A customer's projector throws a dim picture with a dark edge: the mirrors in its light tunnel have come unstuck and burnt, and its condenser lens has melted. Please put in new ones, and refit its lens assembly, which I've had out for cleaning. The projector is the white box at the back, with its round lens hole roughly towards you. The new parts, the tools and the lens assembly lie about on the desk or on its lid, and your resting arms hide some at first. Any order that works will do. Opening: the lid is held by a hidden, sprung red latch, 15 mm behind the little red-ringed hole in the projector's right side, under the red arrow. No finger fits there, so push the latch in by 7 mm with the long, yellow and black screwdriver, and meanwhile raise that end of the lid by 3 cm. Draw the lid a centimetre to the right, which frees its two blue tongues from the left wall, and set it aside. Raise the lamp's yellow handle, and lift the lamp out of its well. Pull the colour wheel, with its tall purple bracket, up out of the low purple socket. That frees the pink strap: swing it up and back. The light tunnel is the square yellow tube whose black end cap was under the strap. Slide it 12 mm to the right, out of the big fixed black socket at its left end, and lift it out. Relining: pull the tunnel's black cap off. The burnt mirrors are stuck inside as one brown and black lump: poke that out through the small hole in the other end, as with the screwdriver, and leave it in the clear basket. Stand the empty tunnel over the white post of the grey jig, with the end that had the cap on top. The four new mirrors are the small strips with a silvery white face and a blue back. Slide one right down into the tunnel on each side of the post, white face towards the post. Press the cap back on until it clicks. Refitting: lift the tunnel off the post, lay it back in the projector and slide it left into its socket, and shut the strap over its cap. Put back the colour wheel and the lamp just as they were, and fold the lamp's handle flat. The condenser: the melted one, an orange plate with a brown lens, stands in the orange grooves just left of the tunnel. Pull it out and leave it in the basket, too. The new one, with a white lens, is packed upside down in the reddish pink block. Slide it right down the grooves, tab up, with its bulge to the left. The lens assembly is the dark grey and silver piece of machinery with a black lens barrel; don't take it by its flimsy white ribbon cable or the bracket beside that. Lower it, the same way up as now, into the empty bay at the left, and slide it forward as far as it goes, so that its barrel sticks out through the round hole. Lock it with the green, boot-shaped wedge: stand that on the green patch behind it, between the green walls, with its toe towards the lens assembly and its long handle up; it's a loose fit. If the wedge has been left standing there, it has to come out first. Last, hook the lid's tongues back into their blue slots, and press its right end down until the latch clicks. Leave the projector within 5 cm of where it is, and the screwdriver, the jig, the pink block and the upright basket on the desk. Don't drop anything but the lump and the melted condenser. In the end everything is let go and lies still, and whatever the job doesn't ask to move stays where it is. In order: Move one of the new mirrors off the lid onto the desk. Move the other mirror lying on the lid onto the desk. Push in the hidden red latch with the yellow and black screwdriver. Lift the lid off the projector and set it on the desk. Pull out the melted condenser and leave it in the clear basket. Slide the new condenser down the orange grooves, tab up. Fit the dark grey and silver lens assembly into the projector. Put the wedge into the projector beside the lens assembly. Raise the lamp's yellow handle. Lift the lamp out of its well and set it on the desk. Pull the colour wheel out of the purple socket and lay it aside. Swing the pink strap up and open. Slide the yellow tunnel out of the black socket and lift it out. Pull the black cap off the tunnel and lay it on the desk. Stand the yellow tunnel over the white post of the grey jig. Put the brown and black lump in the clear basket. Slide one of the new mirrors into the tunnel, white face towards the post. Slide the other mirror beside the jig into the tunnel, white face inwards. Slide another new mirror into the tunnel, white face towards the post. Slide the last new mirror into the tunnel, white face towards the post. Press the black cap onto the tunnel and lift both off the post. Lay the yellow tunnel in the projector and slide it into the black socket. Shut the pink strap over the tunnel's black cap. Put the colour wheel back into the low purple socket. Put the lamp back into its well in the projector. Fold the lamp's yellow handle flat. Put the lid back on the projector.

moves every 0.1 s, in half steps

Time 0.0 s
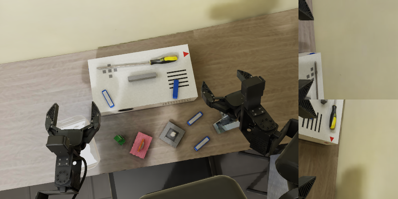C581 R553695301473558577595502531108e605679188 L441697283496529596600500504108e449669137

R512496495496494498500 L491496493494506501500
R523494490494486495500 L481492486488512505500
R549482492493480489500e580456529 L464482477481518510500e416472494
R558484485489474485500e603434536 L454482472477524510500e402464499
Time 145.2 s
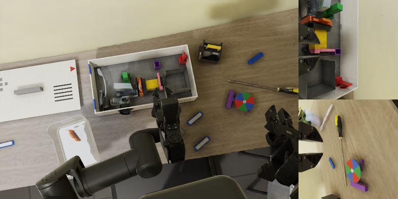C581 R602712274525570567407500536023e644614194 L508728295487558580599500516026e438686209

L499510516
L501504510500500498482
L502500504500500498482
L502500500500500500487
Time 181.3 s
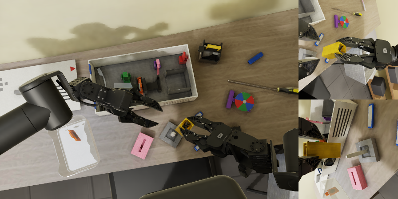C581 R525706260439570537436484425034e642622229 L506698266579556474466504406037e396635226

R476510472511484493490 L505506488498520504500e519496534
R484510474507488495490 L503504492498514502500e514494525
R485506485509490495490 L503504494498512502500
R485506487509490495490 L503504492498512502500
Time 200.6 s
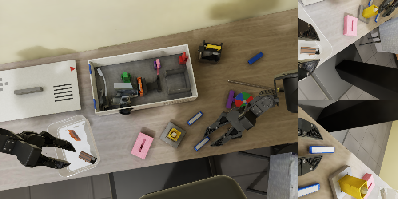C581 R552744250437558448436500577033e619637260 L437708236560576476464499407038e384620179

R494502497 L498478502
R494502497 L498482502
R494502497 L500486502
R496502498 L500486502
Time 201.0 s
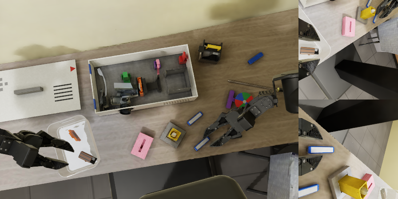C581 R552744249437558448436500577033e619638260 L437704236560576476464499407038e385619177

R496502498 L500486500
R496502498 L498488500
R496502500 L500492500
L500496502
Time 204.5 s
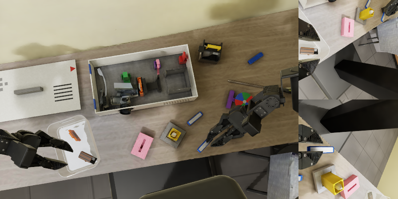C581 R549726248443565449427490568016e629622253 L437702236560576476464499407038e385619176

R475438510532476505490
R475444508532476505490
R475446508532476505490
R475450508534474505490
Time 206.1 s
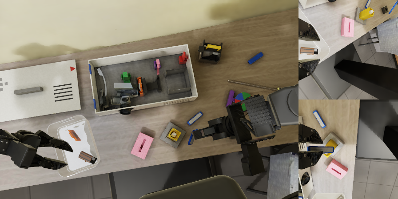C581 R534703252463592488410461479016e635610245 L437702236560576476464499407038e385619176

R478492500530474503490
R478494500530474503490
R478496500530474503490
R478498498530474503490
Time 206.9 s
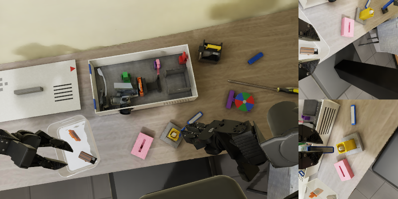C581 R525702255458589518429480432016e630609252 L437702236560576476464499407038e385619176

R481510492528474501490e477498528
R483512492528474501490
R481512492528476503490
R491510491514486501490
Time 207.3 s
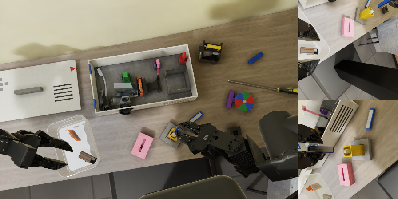C581 R521704256453584528442495419016e626610257 L437702236560576476464499407038e385619176

R497512488504494498490
R498512496504496498490
R498516496504496500490
R498516498504496500490
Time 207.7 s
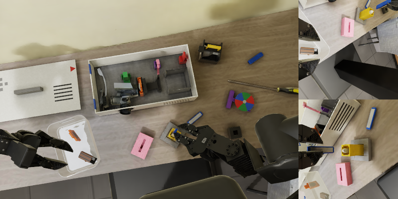C581 R521706255452583530445498417016e624612259 L437702236560576476464499407038e385619176

R498516496504496500490
R498516498504496500490
R500512498
R500504498
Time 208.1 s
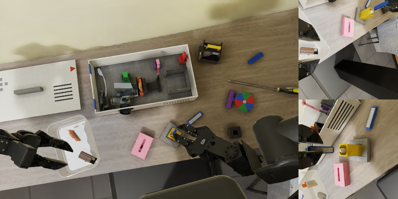C581 R520709255451582530447500415016e623614260 L437702236560576476464499407038e385619176

hold
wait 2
R502504500
R504508498
R504514498500498502490
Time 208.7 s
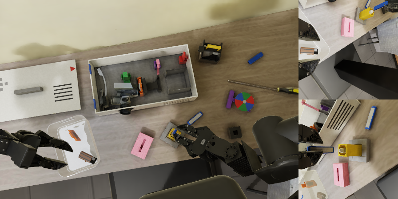C581 R520710255451581530447500415016e623614260 L437702236560576476464499407038e385619176

R504516498
R506516499500500502490
R504514498
R504516498
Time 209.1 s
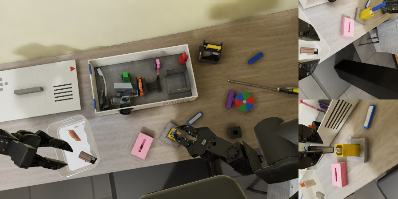C581 R521712255449581530448499415016e624616259 L437702236560576476464499407038e385619176

R502514500
R500516498
R500516498
R502516498
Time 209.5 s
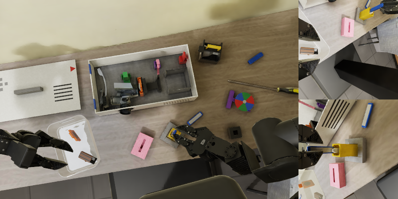C581 R521715255449581530448499415016e623618260 L437702236560576476464499407038e385619176

R502514500
R502516498
R502518498
R502518498
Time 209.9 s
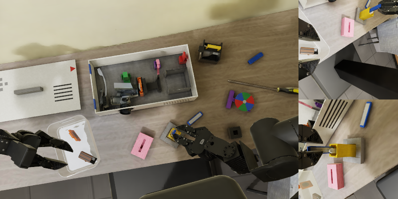C581 R521718255449581531448499415016e623619261 L437702236560576476464499407038e385619176

R502516498
R502516498
R502516496
R502516496
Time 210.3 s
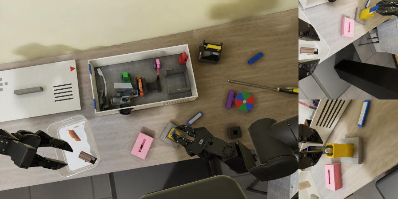C581 R521720255449580530448499415016e622621261 L437702236560576476464499407038e385619176

R502516498
R504518498
R502518498
R502516496
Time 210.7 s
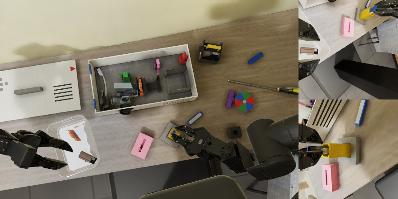C581 R521723255449581530448499415016e621622262 L437702236560576476464499407038e385619176

R502516496
R504516498
R504516498
R502512498
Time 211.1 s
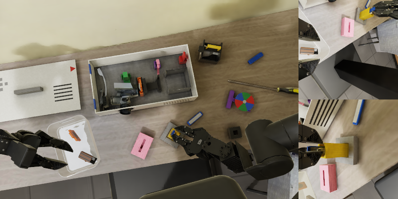C581 R520725255449580530448499415016e620624263 L437702236560576476464499407038e385619176

R504508498
R500500500
R500500500500500500490
R502498500
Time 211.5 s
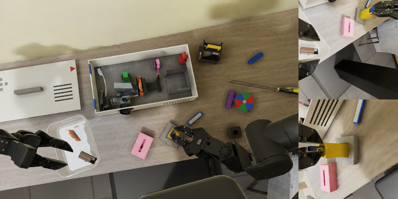C581 R520725255449580531448499415016e620624263 L437702236560576476464499407038e385619176

hold
hold
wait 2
R500500498500500500514
R500500498500500500510
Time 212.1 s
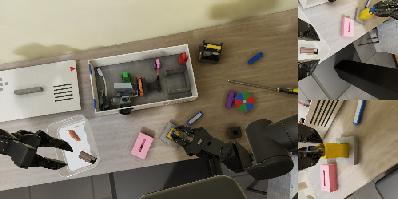C581 R520725255449580531448499415020e620624263 L437702236560576476464499407038e385619176

R500500500500500500508
hold
hold
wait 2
R507488495
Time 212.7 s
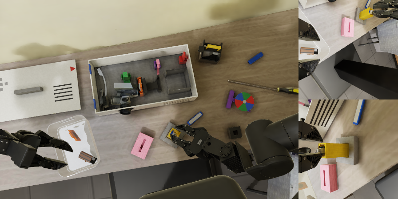C581 R521725255449580531448499415025e621623262 L437702236560576476464499407038e385619176

R513476491
R521450488
R527430486
R541458508495512491507
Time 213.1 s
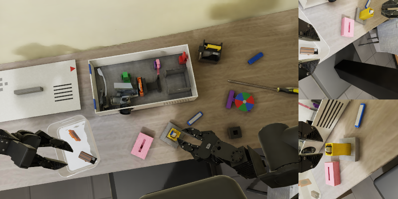C581 R526716251451582529446498416026e628618255 L437702236560576476464499407038e385619176

R555494531488524483507
R537504532493516487506
R537512534495516488500
R554526529488524483500
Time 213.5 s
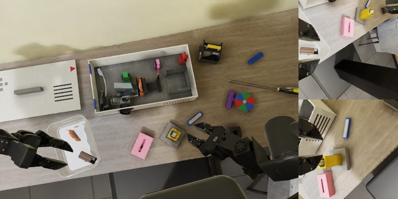C581 R536718256464589528435498424032e630615252 L437702236560576476464499407038e385619176

R536518525491516487500
R536516523491518489500
R550522523485524485500
R558526523484530482500
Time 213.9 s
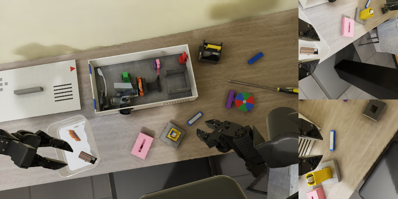C581 R545723259478595523423497436032e630613252 L437702236560576476464499407038e385619176

R554524523484530482500
R551522517481530484500
R549518516483530486500
R543516512483532488500
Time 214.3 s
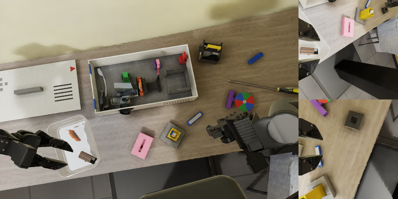C581 R555727261492599512411498455032e630612253 L437702236560576476464499407038e385619176

R539516508481532488500e493492507
R534516505481532490500e491492511
R532514505481532490500
R526514500481532492500
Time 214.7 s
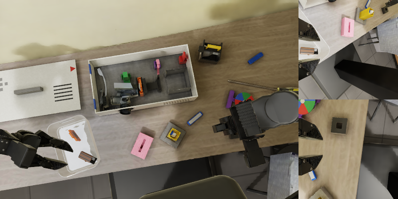C581 R562730260500600497403499477032e628612254 L437702236560576476464499407038e385619176

R522512502480532494500
R516512499480534496500
R512510501482534496500
R504510502482534498500
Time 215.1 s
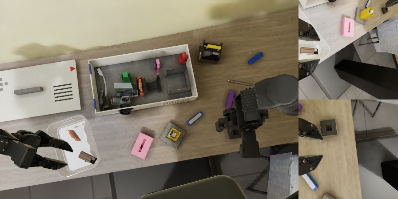C581 R564732259500598482400500501032e628612255 L437702236560576476464499407038e385619176

R500510504480534500500
R495510508482534500500
R493510509482534502500
R489508513482534504500
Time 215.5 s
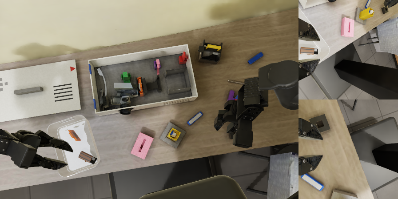C581 R563733260492595469403500526032e627614256 L437702236560576476464499407038e385619176

R487508515484534505500
R482508518484534505500
R482508522483536507500
R481508530485534507500
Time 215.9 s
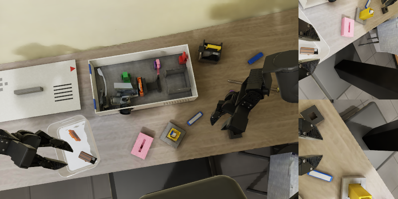C581 R559734264478590461413500550032e625616258 L437702236560576476464499407038e385619176

R479508534485534509500
R479508536487532509500
R485508535489528507500
R487506527493522507500
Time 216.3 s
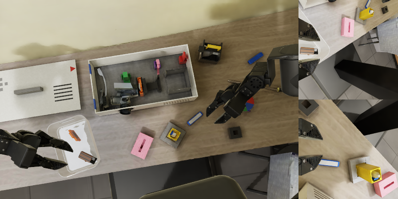C581 R554735271464584460426500567032e624620259 L437702236560576476464499407038e385619176

R490504523495516506500
R492504517496514504500
R494502518496512504500
R495502514496510504500
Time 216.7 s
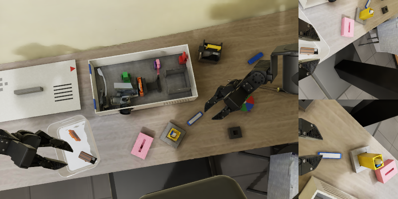C581 R553735274457582461433500574032e624621259 L437702236560576476464499407038e385619176

R495502514498508504500
R495502514498508504500
R495502514498508502500
R497502510
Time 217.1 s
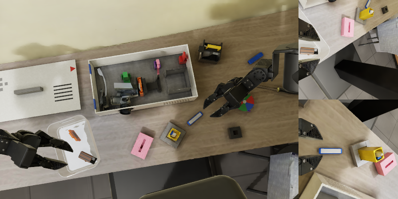C581 R552735276454580462437500578032e623622260 L437702236560576476464499407038e385619176

R498502504
hold
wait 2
R498504500
R494506497
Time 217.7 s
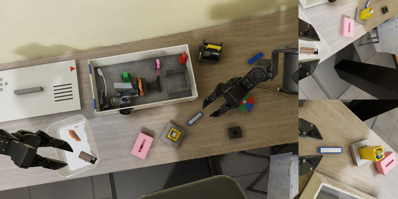C581 R551736277453580463437500578032e623623260 L437702236560576476464499407038e385619176

R494510495
R493510493
R493510493
R493508493
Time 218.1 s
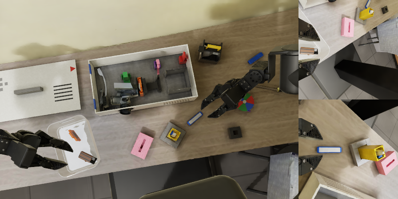C581 R550738276453580463438500578032e622623261 L437702236560576476464499407038e385619176

R491510491
R491510491
R493508491
R493508493
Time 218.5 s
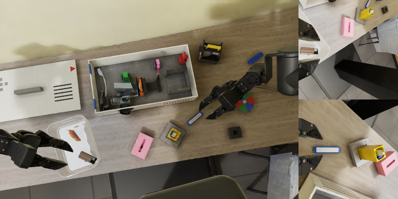C581 R549740275453580463438500578032e621624262 L437702236560576476464499407038e385619176

R493510493
R491510491
R493510491
R493508491
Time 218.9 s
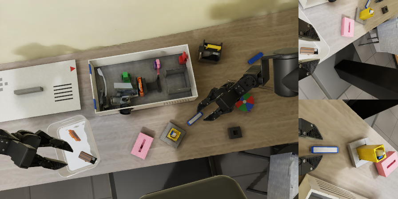C581 R547741273453580463438500578032e620625262 L437702236560576476464499407038e385619176

R493510493
R491510493
R493512493
R496512496
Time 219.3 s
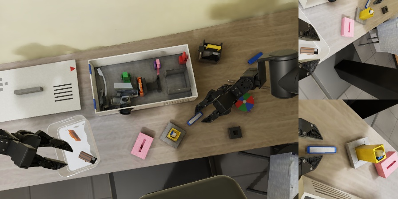C581 R545743272453580463437500578032e619626263 L437702236560576476464499407038e385619176

R496512496
R498510498
R500510498
R500510500
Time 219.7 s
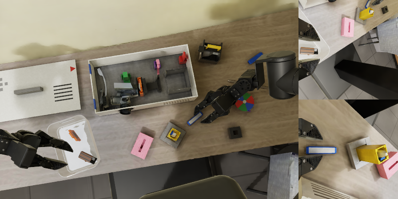C581 R545745272454580463438500578032e618628264 L437702236560576476464499407038e385619176

R500510500
R500510500
R502508500
R500500500
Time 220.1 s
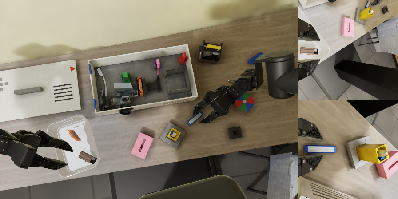C581 R544746272453580462437500578033e617628264 L437702236560576476464499407038e385619176

R500500500
R502498500
hold
hold
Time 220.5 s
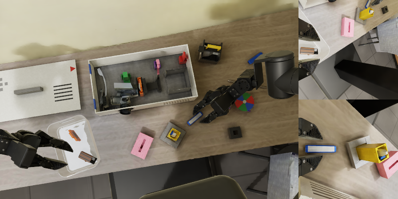C581 R544746272453580463437500578033e617628264 L437702236560576476464499407038e385619177

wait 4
R502500498500500502500 L492504501506508503494
R504498498 L486510503510516505494
R504500500500500502467 L477514506515524507495
R502502500500500500467 L471516507519530510500
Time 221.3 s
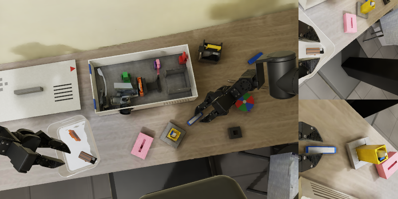C581 R545745272453580462437499578020e618628263 L433705236553581475451505413033e384620179

R502494500500500500477 L467518509519532512500
R502486500500500500485 L469518509517534512500
R500458500500500500485 L471516509515532509500
R498436500500500500485 L473514510513530507500
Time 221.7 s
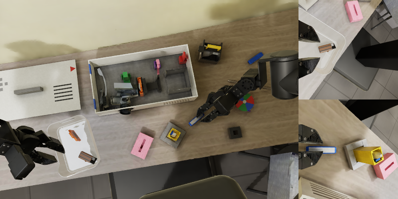C581 R546740271453580462437501578016e620625262 L427708237540588473431510428033e384621184

R495440506 L479510506509522507500
R492440503500500502490 L483510507507520507500
R490432495496500502490 L481512506509524507500
R486430495 L481510508509524507500
